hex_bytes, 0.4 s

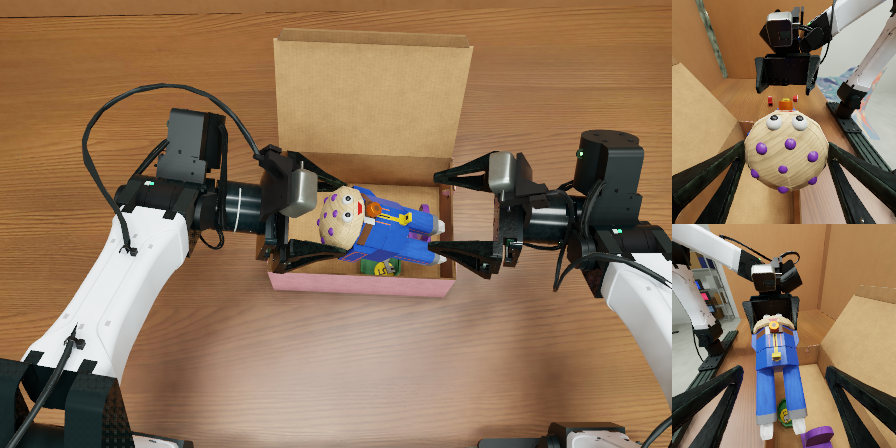R 124 665 264, -98 14 13, 14 7 99, 83. L 3 675 259, 96 27 -1, -1 -3 -100, 77. Camera 902, 0 94 35, 100 0 0

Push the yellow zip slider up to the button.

7F37FC7FB8008098050DB8008008008027FD7F796A
